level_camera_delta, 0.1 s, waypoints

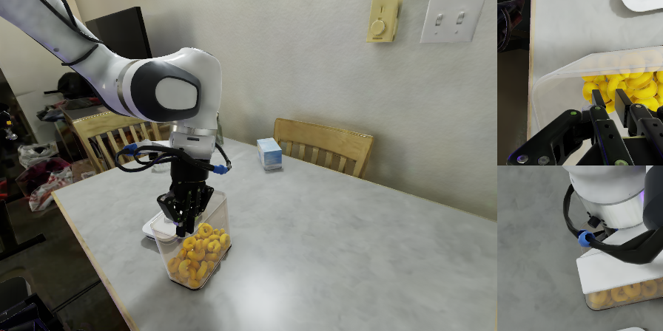R -161 352 394, -21 94 -26, 53 33 78, 19. Camera 464, -3 47 88, 100 7 0

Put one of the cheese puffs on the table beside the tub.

R502540500501500496501
